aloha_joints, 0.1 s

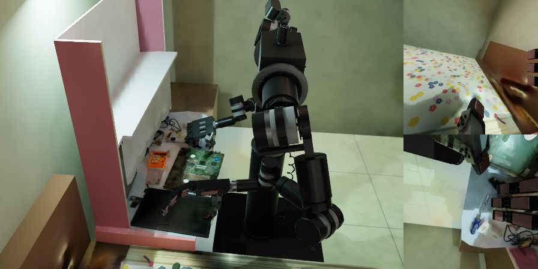R joints 104 -81 -135 -89 -42 52 32, 363 -274 34, 24 41 -88, 63 -75 -17, 61, tips -26 90 163, -10 148 174, -28 176 156, -25 196 128. L joints 105 66 125 119 80 -55 149, 274 492 222, 54 2 -84, -54 -76 -36, 122, tips -34 -91 164, 70 -223 214, 66 -250 188, 62 -267 155. Camera 117 1550 1361, 12 -82 -56, -99 -14 0
[1.838, 1.152, 2.175, 2.071, 1.401, -0.963, 2.593, 1.00, -0.034, -0.091, 0.164, 0.070, -0.223, 0.214, 0.066, -0.250, 0.188, 0.062, -0.267, 0.155, 1.808, -1.418, -2.356, -1.549, -0.731, 0.910, 0.567, 0.52, -0.026, 0.090, 0.163, -0.010, 0.148, 0.174, -0.028, 0.176, 0.156, -0.025, 0.196, 0.128]

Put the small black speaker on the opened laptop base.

[1.838, 1.152, 2.175, 2.071, 1.401, -0.963, 2.593, 1.00, -0.034, -0.091, 0.164, 0.070, -0.223, 0.214, 0.065, -0.250, 0.188, 0.062, -0.267, 0.155, 1.799, -1.464, -2.350, -1.523, -0.792, 0.953, 0.599, 0.52, -0.026, 0.090, 0.164, -0.010, 0.148, 0.174, -0.028, 0.176, 0.156, -0.025, 0.196, 0.128]
